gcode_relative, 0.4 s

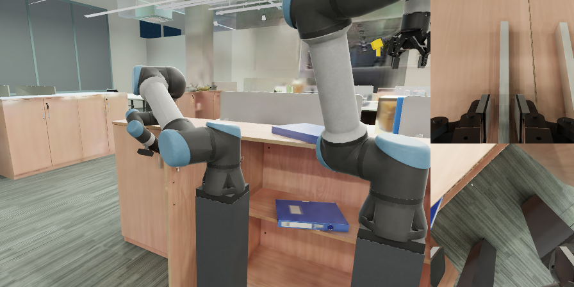R 325 -246 717, -2 3 -100, -67 -75 -1, 85. L 379 857 258, 76 0 -64, -1 100 0, 21. Camera -803 -215 678, 83 51 -22, 53 -85 0

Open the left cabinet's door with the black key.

T2 G91 G1 X3.8 Y0.0 Z-1.8
